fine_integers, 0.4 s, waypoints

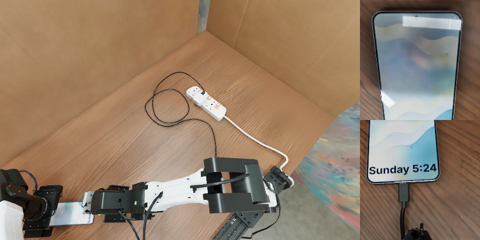R 349 147 64, 46 48 -75, 73 -68 1, 0. L 440 272 80, 2 7 -100, 76 -65 -3, 91. Camera 147 0 773, 33 -32 -89, -69 -72 0
34902,14735,6353,-24808,-10796,-9413,0,43993,27211,8001,-28062,-12812,-673,9128

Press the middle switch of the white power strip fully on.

34764,7860,6923,-25098,-10456,-9404,0,42568,27058,10558,-28114,-12920,-882,9174
